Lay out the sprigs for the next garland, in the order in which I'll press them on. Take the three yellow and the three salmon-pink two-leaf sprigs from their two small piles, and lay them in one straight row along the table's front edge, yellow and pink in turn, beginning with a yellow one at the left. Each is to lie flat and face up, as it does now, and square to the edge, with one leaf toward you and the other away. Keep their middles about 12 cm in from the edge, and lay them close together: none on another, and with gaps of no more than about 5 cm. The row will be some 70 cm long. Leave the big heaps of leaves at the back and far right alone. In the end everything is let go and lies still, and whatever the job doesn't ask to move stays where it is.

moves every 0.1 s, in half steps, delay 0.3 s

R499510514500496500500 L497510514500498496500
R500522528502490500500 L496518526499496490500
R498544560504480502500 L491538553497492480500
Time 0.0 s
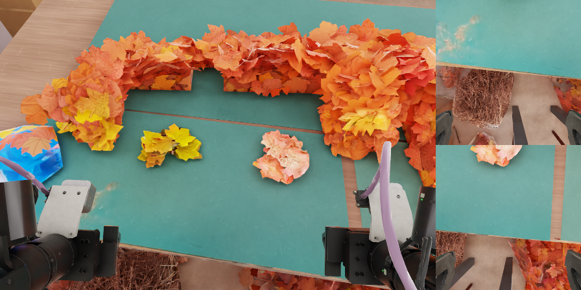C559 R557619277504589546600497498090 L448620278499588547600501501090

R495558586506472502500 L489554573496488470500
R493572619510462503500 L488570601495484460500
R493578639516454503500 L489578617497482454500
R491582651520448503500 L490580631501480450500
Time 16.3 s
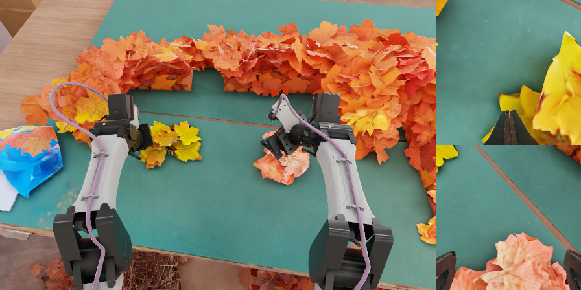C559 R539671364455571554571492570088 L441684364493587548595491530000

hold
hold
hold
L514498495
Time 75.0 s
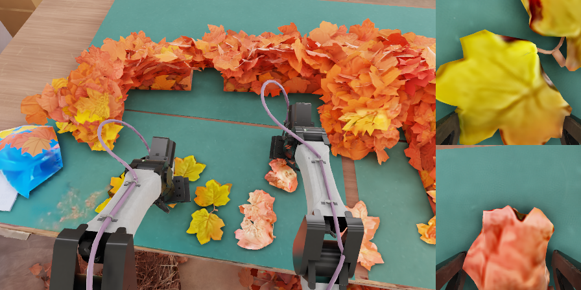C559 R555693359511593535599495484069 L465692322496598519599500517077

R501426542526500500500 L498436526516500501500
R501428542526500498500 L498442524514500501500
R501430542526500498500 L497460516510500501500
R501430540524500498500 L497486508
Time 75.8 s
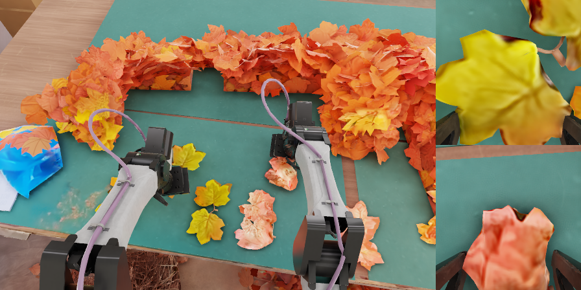C559 R555690361511591540599495484069 L466683326497596526599498517077

R498504502 L498510498
R498518496 L498510498
R498524492494500500500 L498510498
R497528490492500501500 L498510498
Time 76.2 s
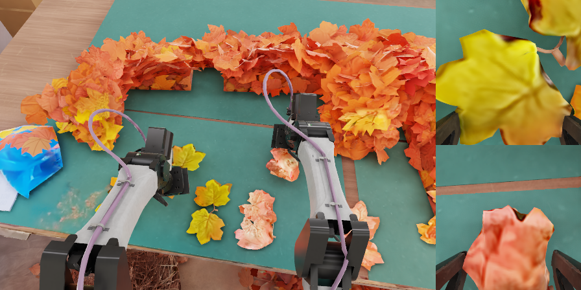C559 R555682365511587548599496483069 L466683325497597526599499517076

R497532488492500501500 L500510498
R497530488492500501500 L500510498
R497530490492500501500 L500510498
R500522494 L500508498
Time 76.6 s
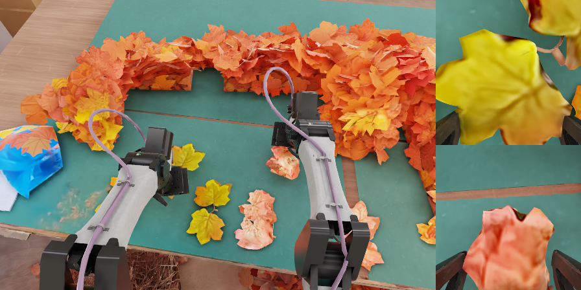C559 R555681365511587548599496483069 L465683325496597526598499517076

R500518496 L500504498
R500510498
hold
R500494504
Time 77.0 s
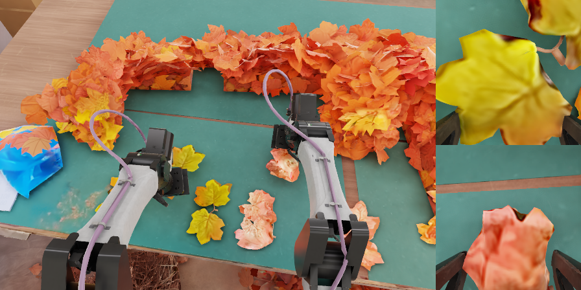C559 R555684364511588545599496483069 L465684325496597525598499517076

R500492504
R500494504
R500496502
hold
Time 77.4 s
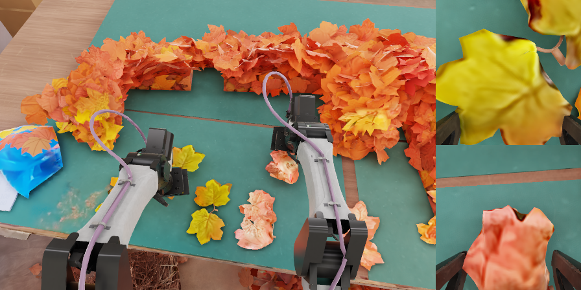C559 R555685364511589545599496483069 L465684325496597525598499517076

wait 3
R499486484
R498474466
R496444432
R495392426512500499500
R495350422522500499500 L508478498
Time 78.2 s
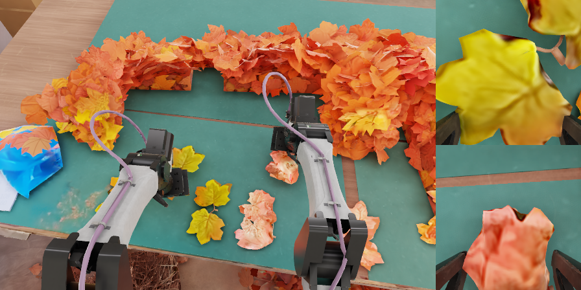C559 R555689360511591540599495484069 L465684325496597524598500517076

R495338422526500498500 L514458495500498498500
R496356408522502499500 L555456481502494498500
R499380396514502499500 L592452472504488498500
R525404388510510499500 L626452460508484498500
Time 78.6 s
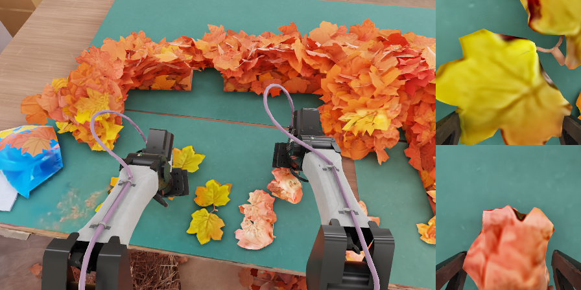C559 R554676343511591540599495483069 L466685324496597523599500517076

R551416385508516499500 L637456449506480498500
R591436388506528500500 L631462446506474498500
R622452394504536498500 L623466448506470498500
R638472401502540498500 L619466448506468498500
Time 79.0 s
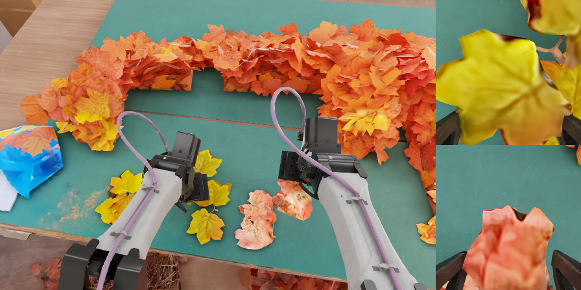C559 R555660326512589544598496481069 L485681318496597523598500517076

R640486405500542498500 L621464450506466498500
R638488407500542498500 L623460456506466498500
R637486409500542498500 L626466460506466498500
R635482411502540498500 L621484452500466500500
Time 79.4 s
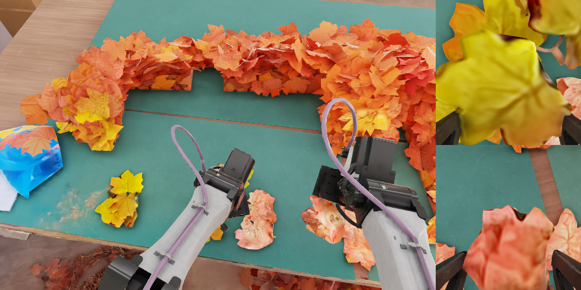C559 R577655312521588542592497460069 L508680307495597522597500525076

R635482411502540498500 L617498445496466504500
R623484416500536498500 L615498443496468504500
R611482423500532498500 L613494443496468504500
R592480440502526498500 L601496446496470504500
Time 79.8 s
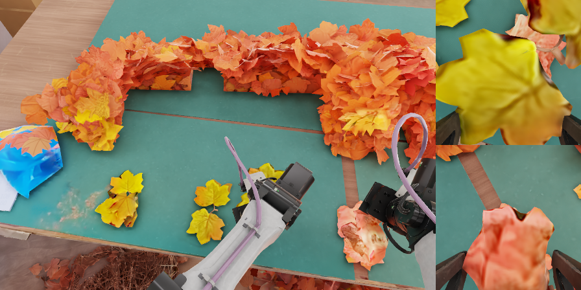C559 R601655298531588535579497438069 L532675301496597525594495534076

R581484453502522498500 L589500450496470506500
R558494466500514500500 L557524456497474508500
R540500473498510500500 L534548464497476510500
R525498482 L498570474495482514500
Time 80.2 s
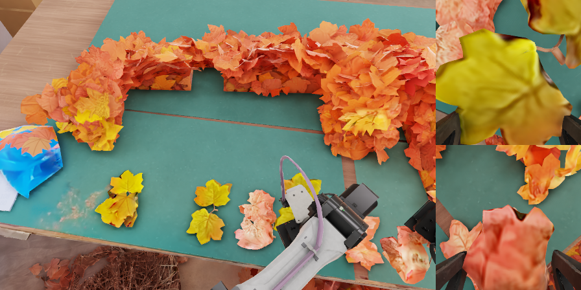C559 R619652287538588529566497425069 L556674293497597525590492543076

R515496487498502500500 L492576493497486510500
R509494491 L486566503501490508500
R506494494 L491558511502492504500
R502496496 L497546514504494500500
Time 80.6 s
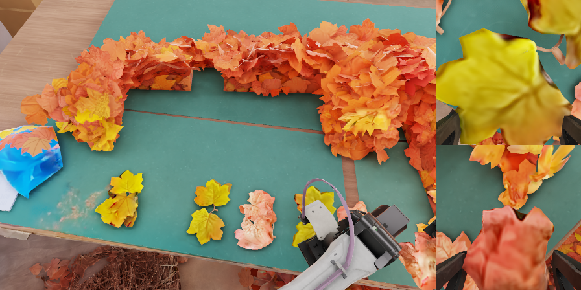C559 R625653284539588527561497421069 L562683287492597522587496548076

R502496496 L499538514504496500500
R502496496 L497526512504496500514
R502496496 L497514512504496500514
R502496496 L495510510502496502509
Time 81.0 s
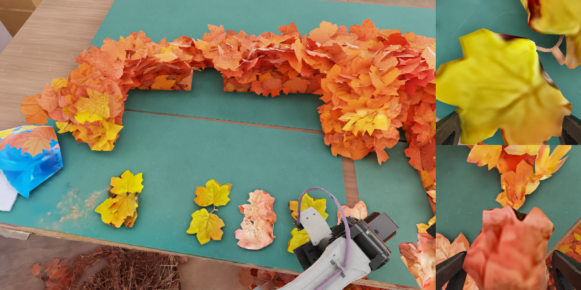C559 R625653284539588526561497421069 L561690286490597521587498550076

R500496498 L493504510
L493504508
L491504509
L493504508
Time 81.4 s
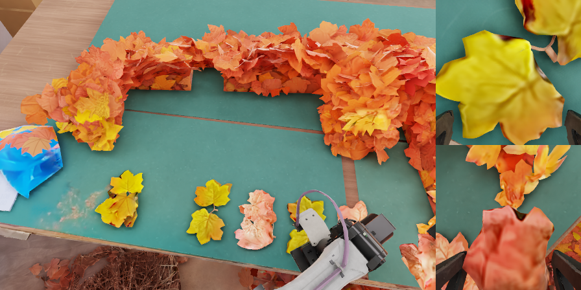C559 R625653283539588526561496421069 L561692287491597522587497550089

L493502508
L494502504
L496500500
hold
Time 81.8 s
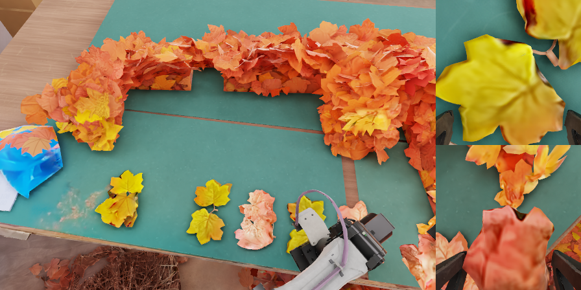C559 R625653283539588526562496421069 L561692288490597523586497551089

hold
hold
hold
hold
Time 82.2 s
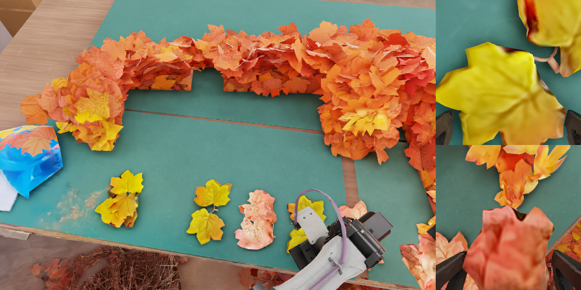C559 R625653283539588526562496421069 L560692288490597523586497551089

hold
L506476498
L508454498
L506420496502500498500
L498402492502500498500
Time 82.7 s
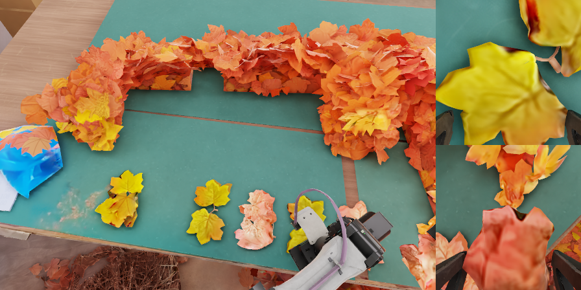C559 R625653283539588526562496421069 L561691288490597523586497551089

R488500505 L447404489496502504500
R474500508502498500500 L403406490492504506500
R449506513500494500500 L357422489490508507500
R425512519500490500500 L346414510498510496500
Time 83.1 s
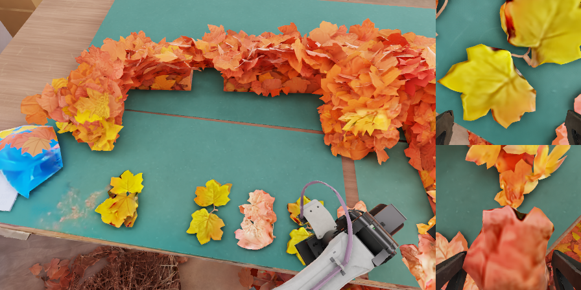C559 R625653283539588526562496421069 L562680289493597525585493552089

R391522527498486502500 L353420519501514486500
R378526530498486502500 L367434522503518482500
R366528532500486500500 L373450516503520484500
R364528535500486500500 L369458512501522486500
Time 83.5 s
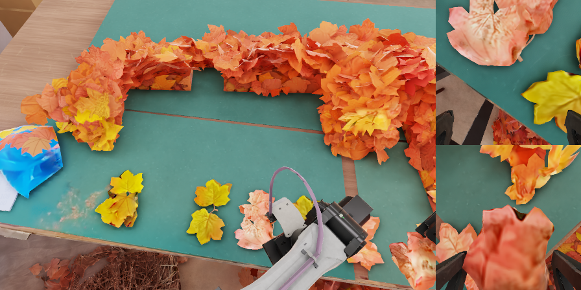C559 R612653287536589529568496427068 L530670288483597517585505552089

R364528535500486500500 L366458510501524486500
R368528534500488500500 L364454511501524486500
R368530532500490500500 L364456509501524488500
R368530530500490500500 L362458507501526488500
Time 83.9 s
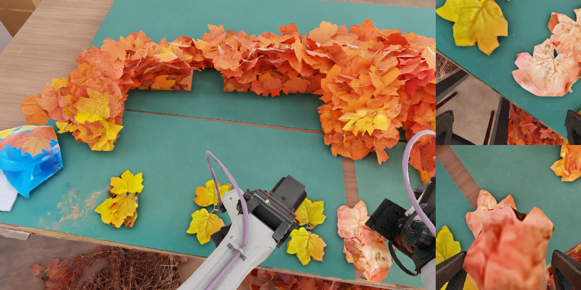C559 R588656294530589533578497437068 L504665289486598515587505550089

R368530528500490498500 L362462505499528490500
R370532528498490498500 L360462503499528490500
R370536528498490498500 L362464501499530492500
R372544530496492500500 L361464495498530492500
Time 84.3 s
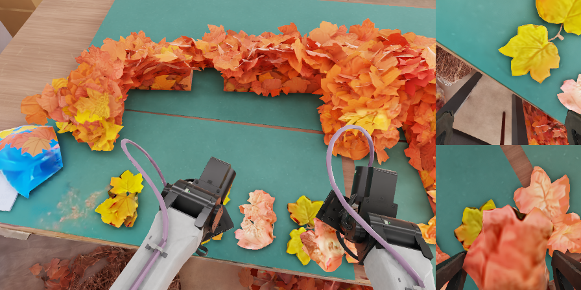C559 R567658300526590536584497446068 L481661291489598514588503548089

R372542536496492498500 L361464493498530492500
R371534544498492498500 L362460497499530492500
R371532544500490498500 L364456505502532494500
R370534538498490498500 L368462508500532494500
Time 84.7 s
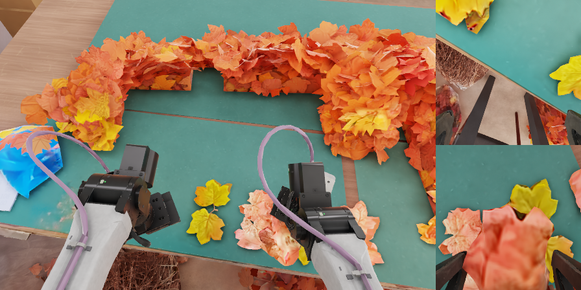C559 R540663306520590538591498458068 L451656292491599510590504544089

R370538534496490498500 L382474507498532494500
R370540534496488496500 L396480505498530492500
R370542532494488496500 L420482501498528492500
R372544528494488494500 L436480504499524492500
